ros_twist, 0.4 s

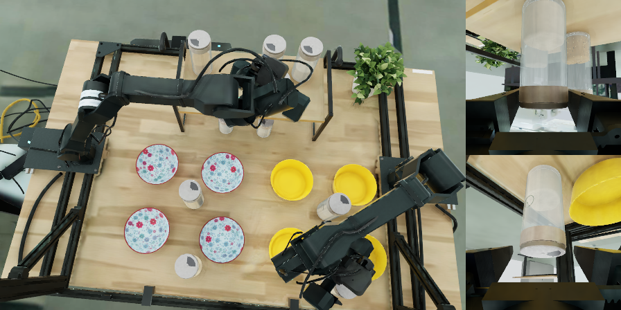R -294 -269 120, -46 -58 -67, 79 -61 -1, 80. L 156 -72 253, 75 -43 -50, 49 87 -1, 55. Camera -272 15 926, 32 1 -95, 8 -100 2

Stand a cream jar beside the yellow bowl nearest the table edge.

right_twist: {linear: {x: 0.012, y: 0.016, z: 0.037}, angular: {x: 0.00, y: 0.01, z: -0.25}}
right_gripper: {position: 0.080}
left_twist: {linear: {x: 0.000, y: -0.002, z: 0.034}, angular: {x: 0.01, y: 0.00, z: -0.13}}
left_gripper: {position: 0.015}
